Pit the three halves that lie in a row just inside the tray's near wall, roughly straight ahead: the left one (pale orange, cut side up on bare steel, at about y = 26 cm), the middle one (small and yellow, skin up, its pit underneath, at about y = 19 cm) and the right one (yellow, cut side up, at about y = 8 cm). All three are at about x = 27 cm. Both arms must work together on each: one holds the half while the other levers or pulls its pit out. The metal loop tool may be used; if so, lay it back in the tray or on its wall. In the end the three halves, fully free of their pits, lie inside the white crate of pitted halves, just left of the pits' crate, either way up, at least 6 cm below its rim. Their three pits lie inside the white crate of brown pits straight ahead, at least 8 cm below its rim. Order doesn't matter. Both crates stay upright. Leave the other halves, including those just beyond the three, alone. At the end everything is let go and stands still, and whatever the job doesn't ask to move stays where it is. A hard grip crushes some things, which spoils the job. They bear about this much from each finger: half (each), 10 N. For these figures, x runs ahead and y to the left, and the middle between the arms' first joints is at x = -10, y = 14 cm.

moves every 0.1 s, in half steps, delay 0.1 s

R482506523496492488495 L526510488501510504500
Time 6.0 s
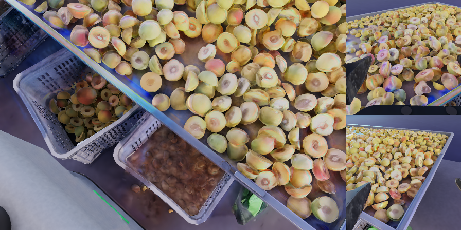C571 R603616216517525595599499483102e509633132 L382616394590525537537503407101e319633286

R465514543492482476495 L553520478500520510500
R469512538494484482500e493478490 L549518479500518510500e488458507
R467512539493486483495e490470487 L547518480500518510500e486450505
R462520546488482477495 L554526475500520513500
R466512538493484483500 L547518480499518508500
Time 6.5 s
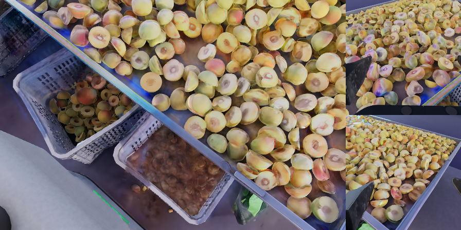C571 R596619224510528595598481495095e508631131 L392619390592531524524505403101e318627288

R467512539494484482495 L546520478499518508500
R461516549491482474500e500478493 L555524477500522510500e495458524
R467512539494486482500e497470490 L546518478500518507500e495456516
R464514539493484483494 L546522478500516510500
R462516546489482476495 L554522475501520512500
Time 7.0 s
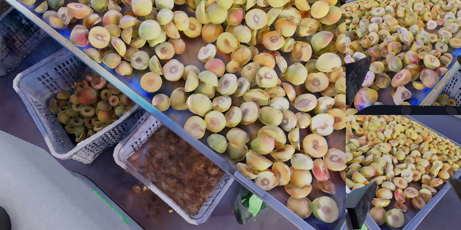C571 R588622234503533594593464510089e508627130 L404624385592538510508506400101e317619294

R465510541493484480500 L549516479502518509500
R465510541494484482495e506478495 L546518478499518508474e503468530
R463516547492482476495e509472496 L554524475498522511474e507462540
R466514538493484483500 L545518480500518510481
R464512539493484483494 L543518478502516509495
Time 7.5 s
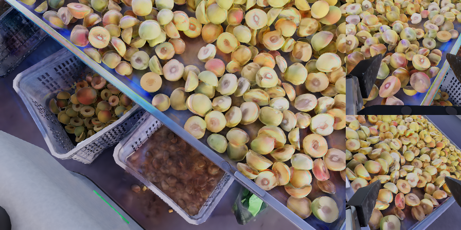C571 R580625244497539592582448525081e510623129 L417629380589546494490507401078e318613302

R462516546491482474495 L554520475500520510500
R464510539493484480500 L548516477500518507500
R464512539494484482495e514480502 L545518477500518507500
R460514547492482476500e520478503 L554524475500522510500e521474552
R463512537491484482500 L546518478499518508500e519476543
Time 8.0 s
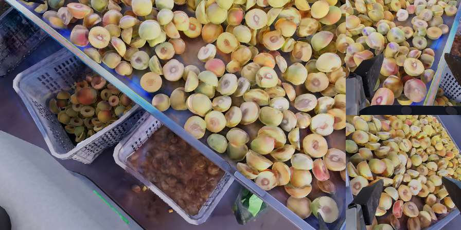C571 R573629254493546588567437539074e514621130 L428633375583552482475506403076e322610312

R464510539493484480495 L543518478500518510500
R462514546492482476495 L552520476501522512500
R464510539494484482500 L545514480500518507500
R464512539493484480494 L541516482500516507500
R460516547491480474495 L551524478500520510500
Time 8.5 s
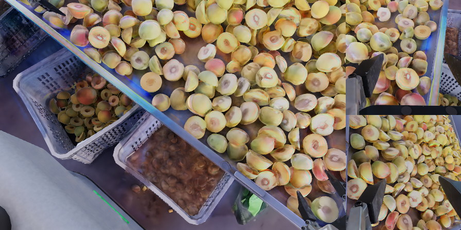C571 R565632263491554584548429551068e520618132 L440637369575559469459504409076e328607325

R461510539494484482500 L543516478499518508500
R463512537494484482495 L537518483500516507500
R460516547491480474500 L544524482502522509500
R463510537493484483500 L534520482502518506500
R465512536493486483495 L527520485501516504500
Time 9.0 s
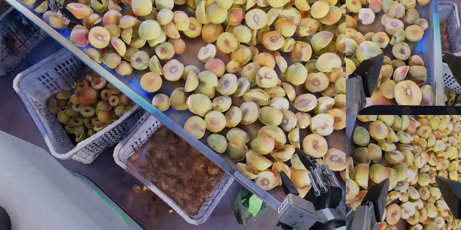C571 R557635274490561578525426562060e529615137 L451642364564564457443502418076e338605337

R462516546491482474495 L531526485504522505500
R462510536494484482500 L528520484501518504500
R463510535494484482494 L522522486502516503500
R462516546491480474495 L527528485505522504500
R462510533494482485500 L519522486502518503500
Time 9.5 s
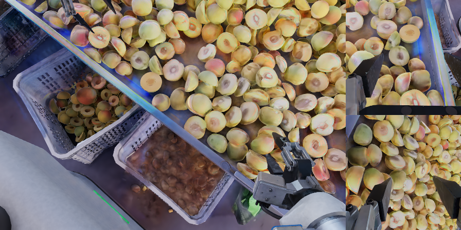C571 R550638284492568573503427569053e539611143 L458647361554567450431502428076e346604344

R463508527495482486500 L519520489502518503500
R459512535493476478500 L526526488504524502500
R444516539492468476500 L535532479505528504500
R443516534492466479500 L530532483506528505500
R446516535490466480500 L530532483505528504500
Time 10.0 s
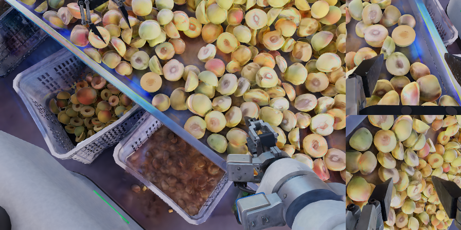C571 R539641293490574567475433570051e551606155 L465654356541571442417503445076e358599353

R445516533490468480500 L530532483505528504500
R449516532492468479495 L530532483506528505500
R449516532492466479495 L533532483506528505500
R448516534492468479500 L533532483505528504500
R451514534492468479500 L531534485506528505500
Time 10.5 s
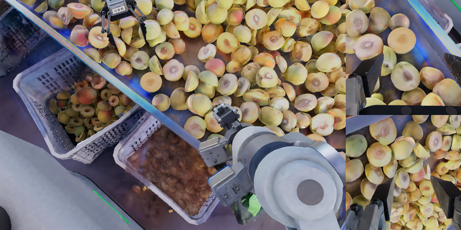C571 R525645302486581557443446563047e562598174 L473662351523575438405503469076e377590359

R454514529490470480500 L528530487506524505500
R463510525493476483500 L523524488505520504500
R471508521495480486500 L517520493502516503500e558474502
R485504513497488492500 L509512496501510502500e542470496
R487504510498492494500 L508512501504508502500
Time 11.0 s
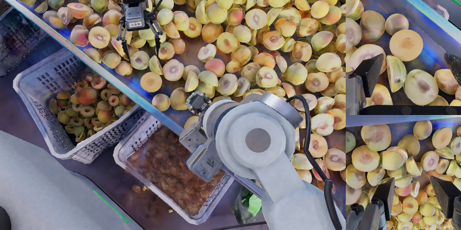C571 R515648308487586549424460550047e568592192 L479668347509577437401501487076e394585362

R487504510498490494500 L509510498503508500500
R486504511498490494500 L511510494501508502500
R490504510498492494500 L506510498501506502500e534480495
R490504507498494494500 L508508497501508502500e534474492
R490504507498494494500 L503508500502506503500
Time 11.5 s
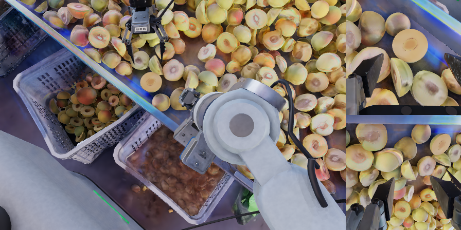C571 R512649310488588547418465545047e569590199 L482670346504578438400501494076e401581361

R492502509498494494500 L504506499501506502500
R493502508498494497500 L506506498
R496502505 L503506498e516488495
Le511486494
hold
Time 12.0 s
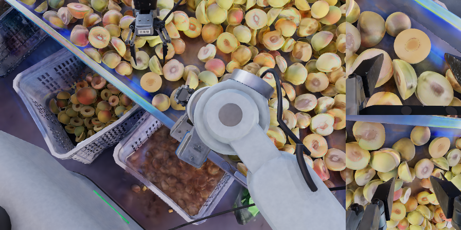C571 R510649312488589545415468542047e569588204 L483671346501578438400500498076e406579361

hold
hold
hold
R479510518496488495495 L501508494
R459520538496476491495 L502518489
R459520538495476494494 L498520487
